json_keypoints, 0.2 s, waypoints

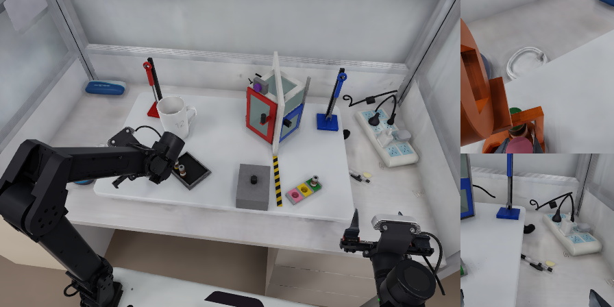R 243 -293 102, 100 2 -9, 3 -99 10, 88. L 335 356 47, 41 77 -49, 88 -47 1, 15. Camera -110 -37 710, 61 13 -78, 18 -98 -2
{"right": {"points": [123.6, -295.2, 113.1, 241.7, -239.6, 96.6, 244.5, -346.8, 107.5]}, "left": {"points": [285.1, 263.6, 106.5, 350.2, 347.3, 47.4, 319.0, 363.9, 47.2]}}

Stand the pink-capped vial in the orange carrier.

{"right": {"points": [123.6, -295.2, 113.2, 241.7, -239.6, 96.9, 244.5, -346.8, 107.7]}, "left": {"points": [286.0, 262.9, 98.4, 344.5, 350.0, 39.4, 326.8, 359.5, 39.3]}}
